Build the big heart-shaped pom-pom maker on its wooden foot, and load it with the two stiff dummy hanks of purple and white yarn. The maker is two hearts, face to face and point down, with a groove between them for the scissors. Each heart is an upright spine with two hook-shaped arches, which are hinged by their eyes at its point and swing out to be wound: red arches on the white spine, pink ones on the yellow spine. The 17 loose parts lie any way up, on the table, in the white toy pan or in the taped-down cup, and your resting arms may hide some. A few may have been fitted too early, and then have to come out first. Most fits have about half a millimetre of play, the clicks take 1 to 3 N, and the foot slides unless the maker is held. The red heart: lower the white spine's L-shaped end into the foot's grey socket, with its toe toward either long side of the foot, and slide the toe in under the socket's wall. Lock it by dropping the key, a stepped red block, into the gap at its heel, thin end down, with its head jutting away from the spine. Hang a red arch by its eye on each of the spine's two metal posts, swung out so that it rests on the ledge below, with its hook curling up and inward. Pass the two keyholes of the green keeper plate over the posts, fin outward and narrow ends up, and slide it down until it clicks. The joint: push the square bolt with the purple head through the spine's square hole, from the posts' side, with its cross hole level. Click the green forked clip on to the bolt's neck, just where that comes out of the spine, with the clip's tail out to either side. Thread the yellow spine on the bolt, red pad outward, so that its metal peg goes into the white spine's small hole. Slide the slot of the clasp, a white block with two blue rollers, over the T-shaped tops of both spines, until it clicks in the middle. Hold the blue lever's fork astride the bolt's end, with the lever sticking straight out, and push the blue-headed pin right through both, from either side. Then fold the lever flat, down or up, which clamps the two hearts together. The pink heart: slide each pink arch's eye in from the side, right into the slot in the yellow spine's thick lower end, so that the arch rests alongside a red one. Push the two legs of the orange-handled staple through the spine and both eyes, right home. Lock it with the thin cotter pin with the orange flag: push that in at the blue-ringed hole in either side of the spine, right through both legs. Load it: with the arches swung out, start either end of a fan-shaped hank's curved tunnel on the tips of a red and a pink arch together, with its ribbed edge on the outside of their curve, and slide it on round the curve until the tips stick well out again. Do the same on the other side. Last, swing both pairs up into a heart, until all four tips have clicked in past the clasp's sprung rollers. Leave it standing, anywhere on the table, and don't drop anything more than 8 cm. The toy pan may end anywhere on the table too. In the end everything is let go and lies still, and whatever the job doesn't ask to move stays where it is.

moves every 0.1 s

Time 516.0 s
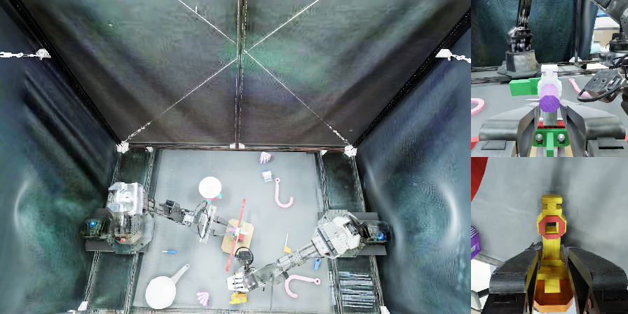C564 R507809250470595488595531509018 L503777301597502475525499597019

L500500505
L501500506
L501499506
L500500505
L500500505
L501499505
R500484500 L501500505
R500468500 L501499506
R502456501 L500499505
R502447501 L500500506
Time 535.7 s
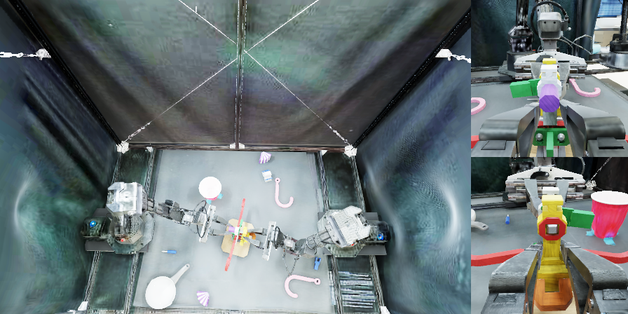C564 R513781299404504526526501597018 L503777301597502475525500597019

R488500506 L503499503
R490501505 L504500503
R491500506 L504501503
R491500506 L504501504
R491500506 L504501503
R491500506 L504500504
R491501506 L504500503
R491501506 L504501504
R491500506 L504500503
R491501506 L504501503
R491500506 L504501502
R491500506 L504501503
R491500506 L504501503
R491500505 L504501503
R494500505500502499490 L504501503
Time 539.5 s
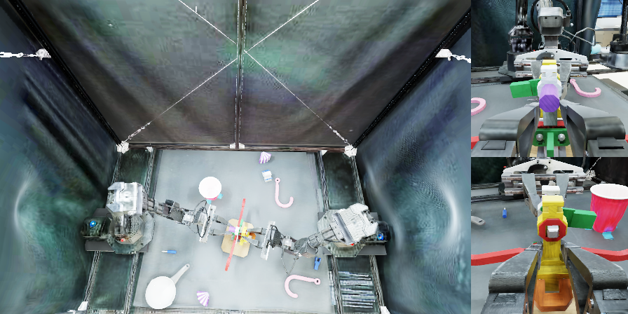C564 R512782300405512528528501596018 L503777301597502475525500597019

R494502504 L502500503
R495502503 L502500502
R496501503 L502500502
R497501503 L502500503
R497502503 L502501503
R497501503 L502500503
R497502502 L502501503
R498501503 L502500503
R498501504 L502501503
R497502503 L502500502
R498502503 L502500502
R498501503 L502500503
R498502503 L502500503
R498502503 L502500503
R496501504 L502500503
R495500506 L502500503
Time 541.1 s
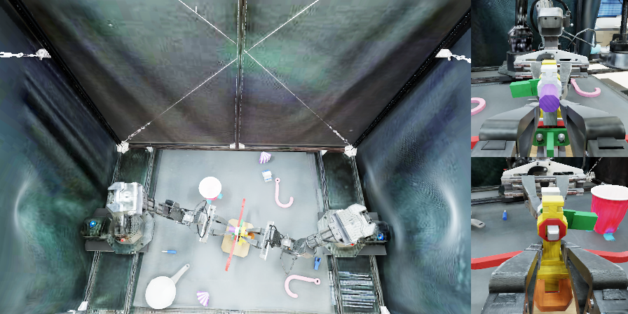C564 R511782300405511528528502596018 L503777301597502475525499597019

R493499505 L502500503
R492499506 L502500503
R493498507 L502500503
R492497508 L502500503
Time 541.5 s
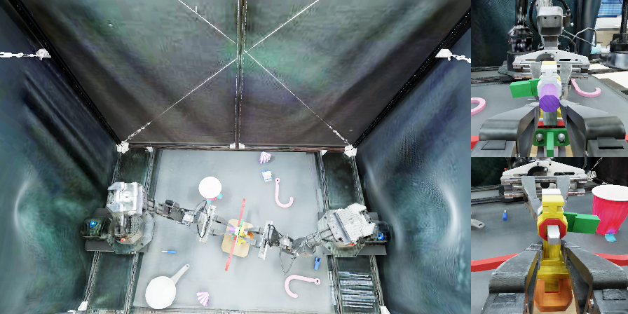C564 R510782300404511527528502596018 L503777301597502475525500597019

R494497507 L502500503
R494497507 L502500503
R494497507 L502500503
R494497507 L502500503
R494497507 L502500502
R494497507 L502500503
R494497507 L502500503
R494497507 L502500503
R494497507 L502500503
R494497507 L502500503
R494497507 L502500503
R494497507 L502500503
R494497507 L502500503
R496497505 L502500503
R498498502 L502499503
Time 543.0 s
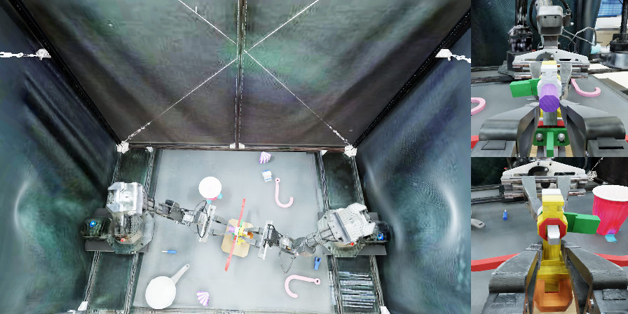C564 R509782300404512527527502596018 L503777301597502475525500597019

R499498499500500500490 L502500503
R500499497 L502500503
R500499497 L502499503
R500499498501500500520 L502500503
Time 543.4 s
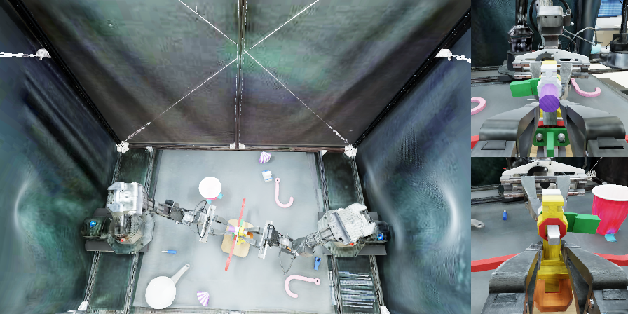C564 R509782300405512528528502596019 L503777301597502475525500597019

R500499498501500500520 L502500502
R500499498500499500516 L502500503
R500498496 L502500503
R500499497 L502501503
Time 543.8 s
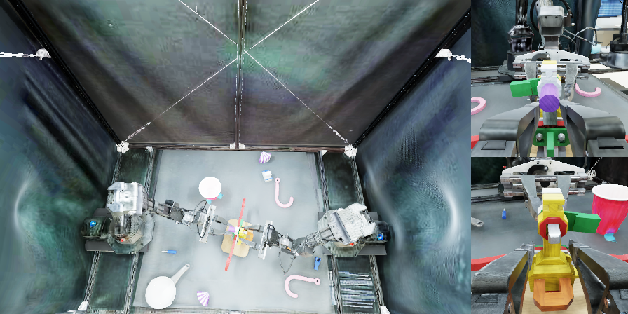C564 R510782300405512528528501596036 L503777301597502475525500597019

R500498498 L502500503
R500497498 L502499503
R500498498 L502500503
R500498498 L502500503
R500497498 L502501503
R500497498 L502500503
R500497498 L502500503
R500497498 L502500503
R500498498 L502501503
R500498498 L502500502
R500497498 L502499503
R500497499 L502499503
R500497498 L502500502
R500497499 L502500503
R500498498 L502500503
R500497498 L502500503
R514495494 L502500503
R529494490 L502500503
R525494491 L502500502
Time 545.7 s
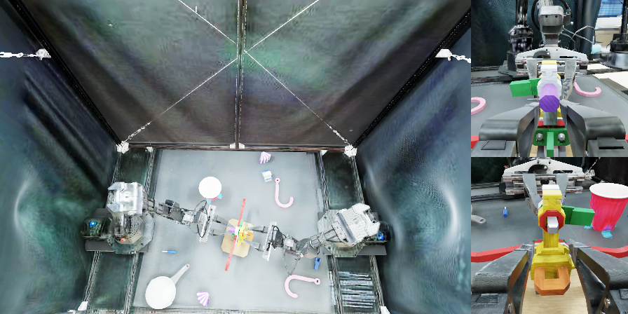C564 R515781298405512527528501596036 L503777301597502475525500597019

R522484488501499504520 L502500503
R522475488502500506520 L502500502
R520457483504500510511 L502500502
R516446481505500512500 L502500503
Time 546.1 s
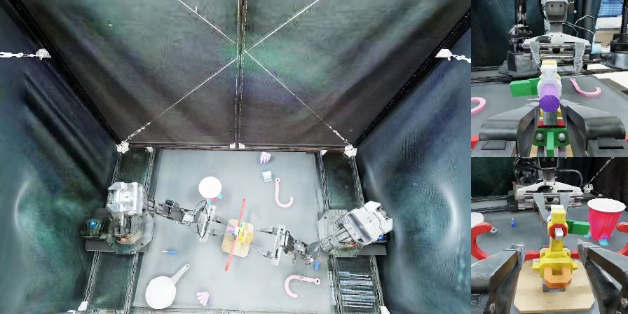C564 R521773295404505527527500596055 L503777301597502475525500597019

R512440487508500510500 L502500503
R509439492511501507500 L502500503
R501449499514501501500 L502500503
R493459501516499496500 L502500503
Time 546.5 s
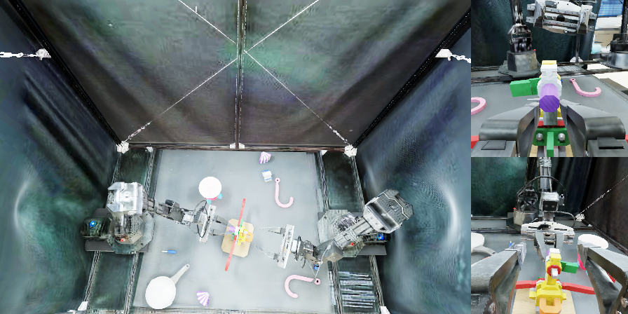C564 R524752292404493528529488595055 L503777301597502475525500597019

R487471504517498492500 L502500503
R484478509517497491500 L502500503
R483484509517496491500 L502500502
R483487510518496491500 L502500503
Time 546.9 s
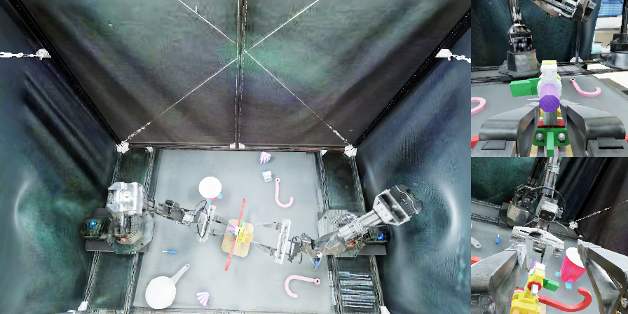C564 R519744294403500523521460589055 L503777301597502475525500597019

R484490510518496491500 L502500503
R484490510517495491500 L502500502
R485492513517495491500 L502500502
R486494514518495491500 L502500503
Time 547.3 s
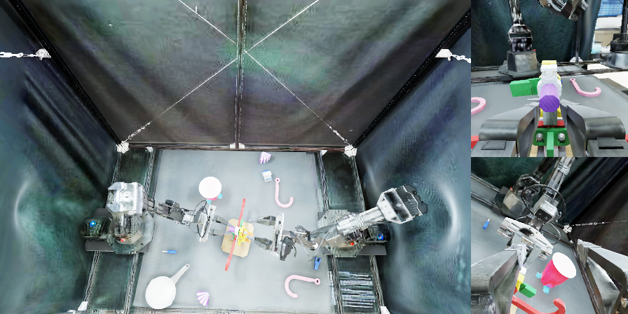C564 R514743298402507518509438578055 L503777301597502475525500597019

R488496515517495491500 L502500502
R489497516517495491500 L502500503
R489500517517495490500 L502500502
R491501519517495490500 L502500503
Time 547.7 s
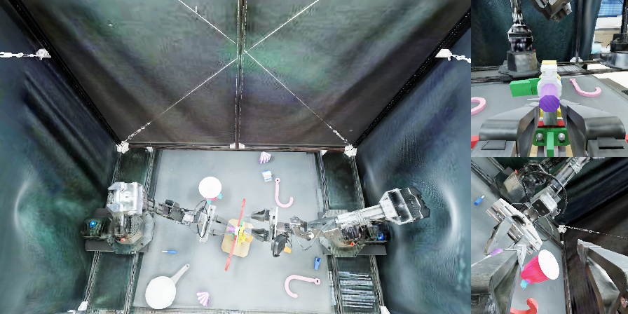C564 R511744303402517514495422562055 L503777301597502475525500597019

R492502521517495490500 L502500503
R493502522517496489500 L502500503
R495504523516496488500 L502500502
R497507524514496488500 L502499503
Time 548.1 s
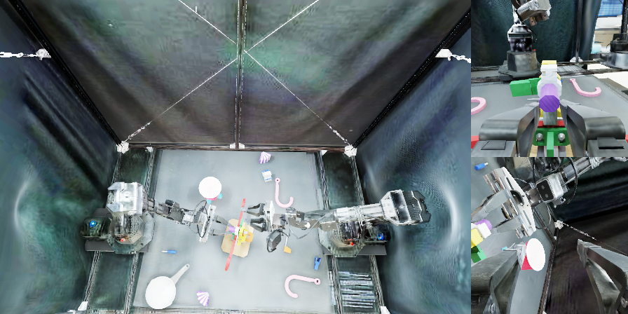C564 R510747311405528513479411542055 L503777301597502475525500597019

R499509526514496487500 L502500503
R500511528514496487500 L502500503
R502512528513496486500 L502500503
R503515529512496485500 L502500502
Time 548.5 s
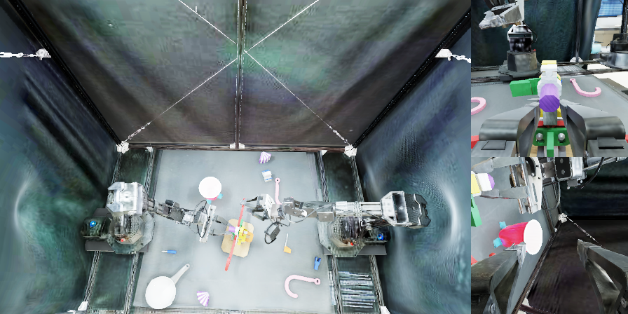C564 R511751319409539513464410524055 L503777301597502475525500597019

R506516531513496483500 L502500502
R508517532514496483500 L502500503
R511518534514496482500 L502499503
R513518534512496482500 L502500503
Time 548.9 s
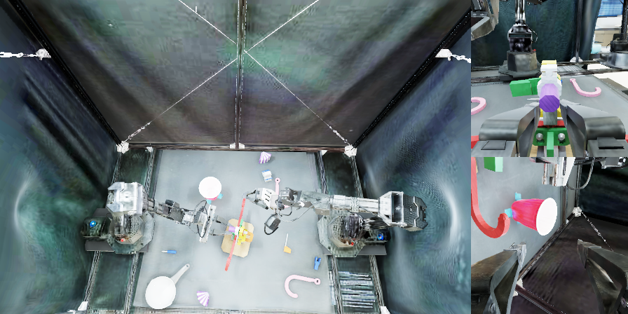C564 R516758331419557516443418505055 L503777301597502475525500597019

R515519535510496482500 L502500503
R516519534509496482500 L502500502
R510512524505498488500 L502500503
R512512523504498488500 L502501502
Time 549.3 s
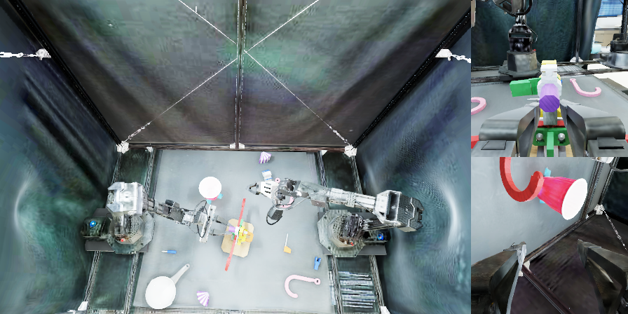C564 R521764341430569519429430494055 L503777301597502475525500597019

R515514525505497486500 L502500503
R513512523504499489500 L502500503
R516513524504499488500 L502499502
R519515526504497485500 L502499502
